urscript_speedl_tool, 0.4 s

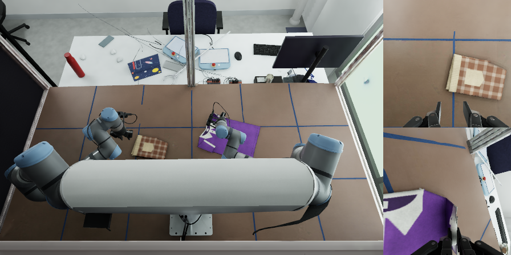R 187 1480 810, 9 69 72, 33 -70 63, 12. L -449 1327 582, 0 100 0, 100 0 0, 44. Camera 1544, -2 90 44, 100 2 0

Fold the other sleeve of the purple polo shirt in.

speedl(in_tool([0.000, 0.000, 0.000, 0.00, 0.00, 0.00]), a=5) # right
rq_move(245) # right
speedl(in_tool([0.000, 0.000, 0.000, 0.00, 0.00, 0.00]), a=5) # left
rq_move(127) # left
